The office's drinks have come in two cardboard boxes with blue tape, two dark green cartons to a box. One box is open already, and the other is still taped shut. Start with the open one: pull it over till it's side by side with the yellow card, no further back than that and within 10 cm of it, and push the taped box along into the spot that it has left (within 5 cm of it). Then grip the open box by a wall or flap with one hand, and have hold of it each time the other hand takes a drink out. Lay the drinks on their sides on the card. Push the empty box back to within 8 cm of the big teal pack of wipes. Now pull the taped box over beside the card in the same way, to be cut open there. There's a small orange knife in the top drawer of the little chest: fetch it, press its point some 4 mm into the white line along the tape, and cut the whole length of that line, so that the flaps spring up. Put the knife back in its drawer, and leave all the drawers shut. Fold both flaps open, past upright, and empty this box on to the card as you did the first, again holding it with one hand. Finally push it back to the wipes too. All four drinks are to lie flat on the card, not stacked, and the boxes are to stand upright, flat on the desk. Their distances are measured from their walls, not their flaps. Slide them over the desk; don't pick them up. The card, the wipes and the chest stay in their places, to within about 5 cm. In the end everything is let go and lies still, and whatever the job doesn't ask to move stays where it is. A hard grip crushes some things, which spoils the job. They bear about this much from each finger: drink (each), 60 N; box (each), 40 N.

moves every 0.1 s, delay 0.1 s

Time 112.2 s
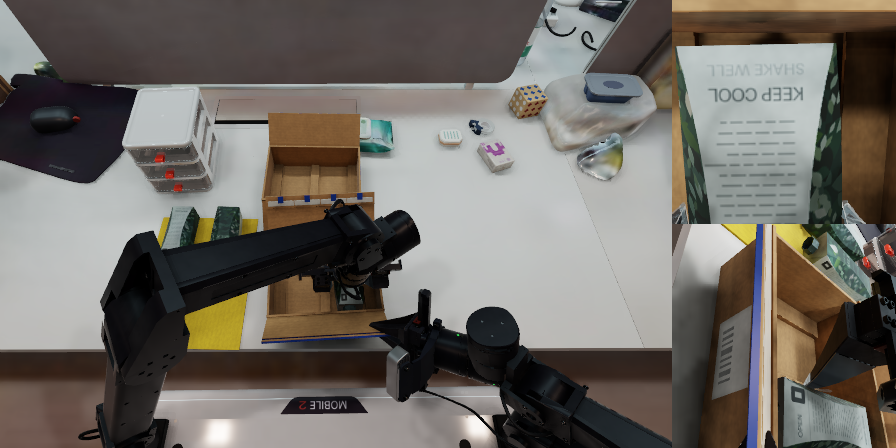C560 R516652289415539537495426567004 L507662315495597522600503508053

L501453499
L501453498
L500469498
L500486499
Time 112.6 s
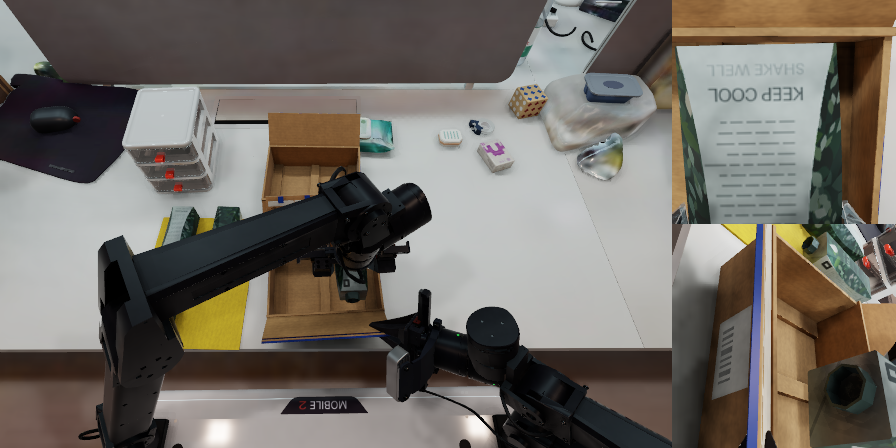C560 R516652289415539537495426567004 L508648316497597523600502507053

L499496500
L502496501
L502496501
L502495501
L502496501
L502496501
L502496501
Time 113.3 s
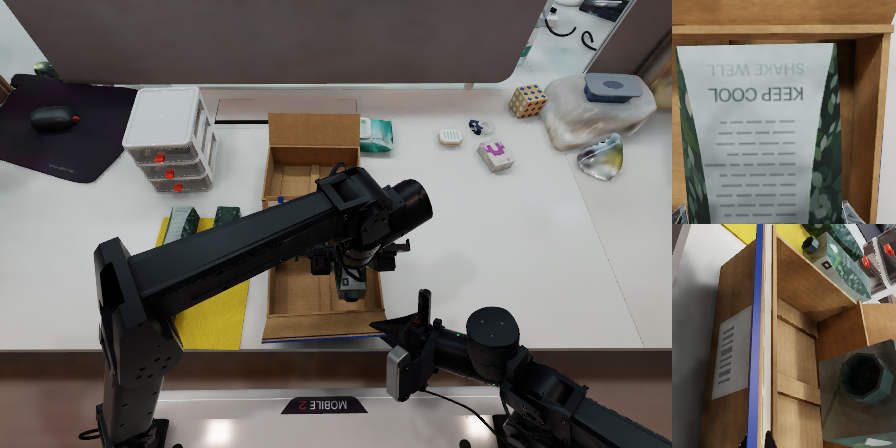C560 R516652289415538537495426567004 L507647315496597522600502507053

L501497501
L501498500
hold
hold
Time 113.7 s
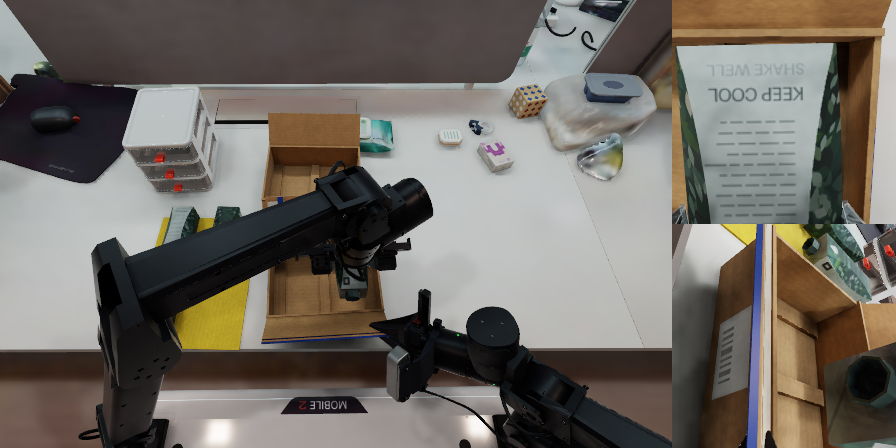C560 R516652289415538536495426567004 L507647315497597523600501507053

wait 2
L491500501
L482500501501501500490
L470500500500502501490
L464501501500503501490
L466501501500503501490
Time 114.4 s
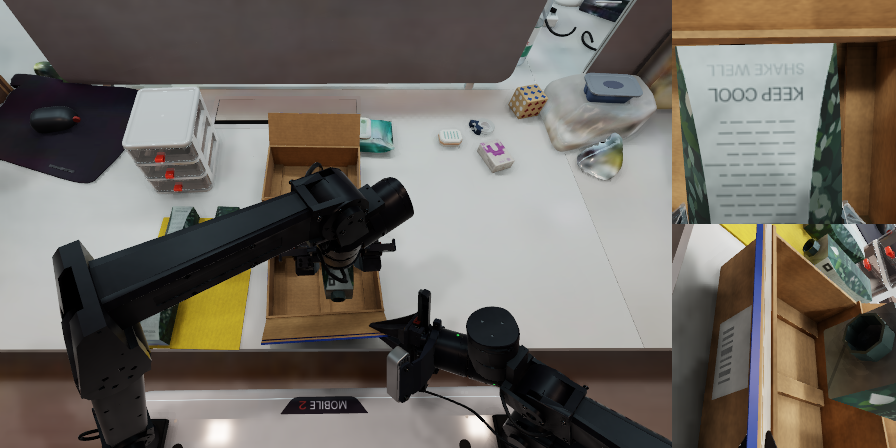C560 R516652289415538536495426567004 L497646315497597524600501507053

L467501500500504500490
L466503500499504500490
L467502499499504500490
R503500501 L466503499499503500490
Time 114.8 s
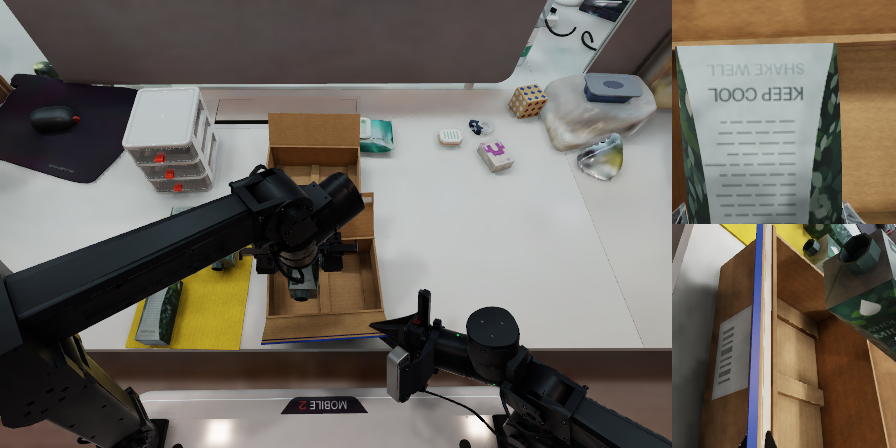C560 R516652289415538536495426567004 L483645315498597524600501504053

R507500501 L465503498499504500490
R509502501499500499496 L466503499499504500490
R516502502497501498496 L467503498499504500490
R522501502496501498496 L467504495499504500490
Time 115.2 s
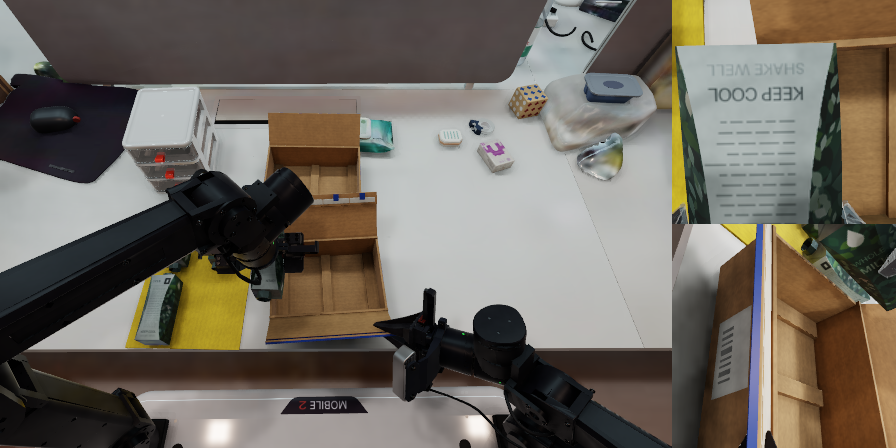C560 R519652290414538535495427568004 L469645314499597525600501502053

R524502502496502498496 L469504494498504500490
R524502500496501498496 L470506490498503500490
R526502500495501498496 L470508485498503500490
R526502500495500498496 L472508483
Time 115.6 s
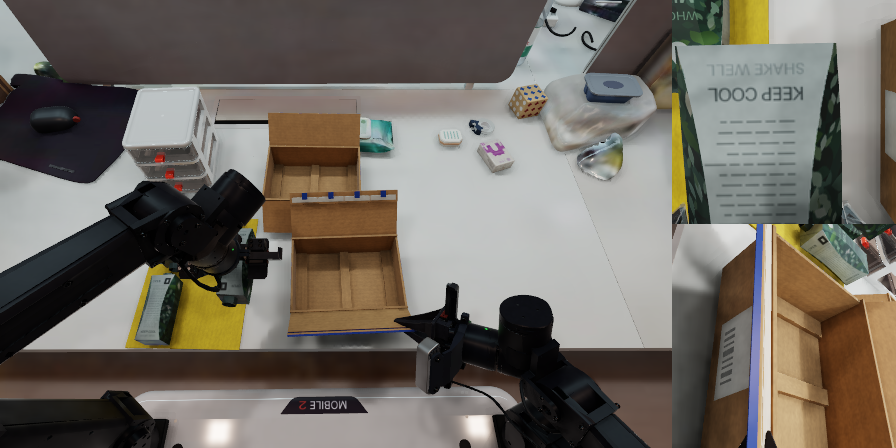C560 R529652292416541536497430571004 L456645310499597525600501500053

R527502499495500499496 L474514484
R529502499495499499496 L474521485
R523502498496499499496 L481520489
R523502497497499499496 L491526495
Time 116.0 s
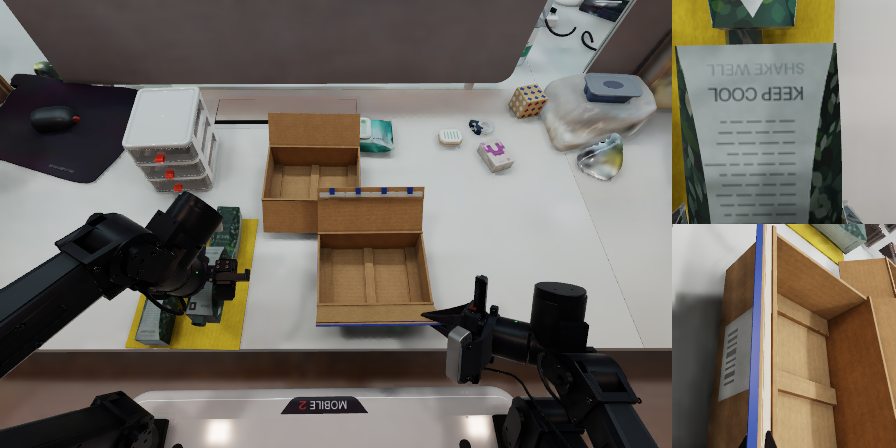C560 R540651293417543536498434575004 L445650304498597524600502500053

R527502498497500499496 L497535499
R523502497497499499496 L499532499
R524502495497498499496 L502528501
R530502496496499499496 L504529503
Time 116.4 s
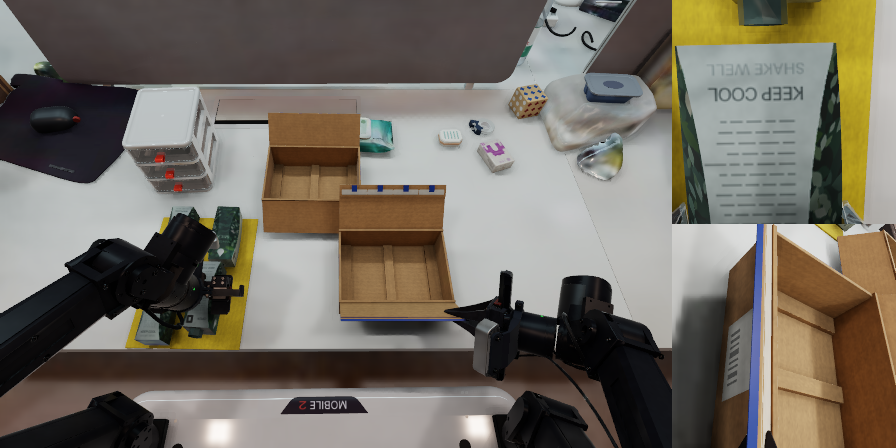C560 R550651295418545536499436577004 L443661303498597524600502499053

R520501495497499499496 L503522501
R517502496497498499496 L503513501
R523502501495499499496 L503509501
R522501513495499499496 L502508499
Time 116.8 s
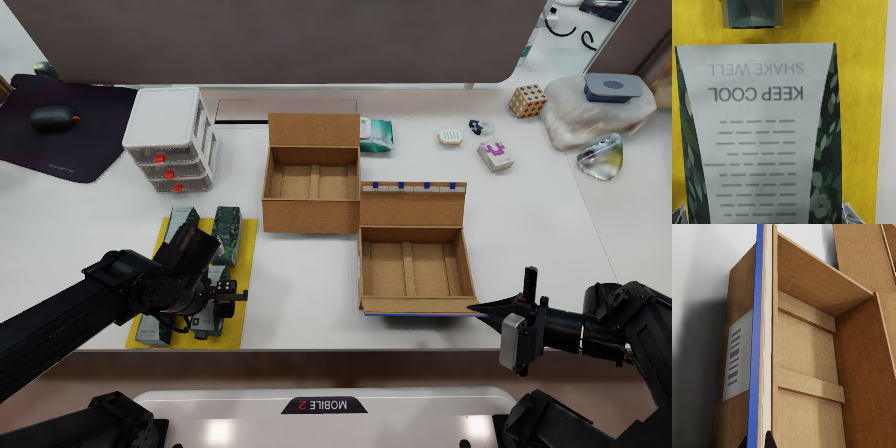C560 R560651298419545537500437578004 L444666304499597525600501499053

R514501520496498499496 L502506498
R508501528497499500496 L502505499499501499514
R505501532496500501496 L502505499499500499510
R503501535496501501496 L502504499498501499507
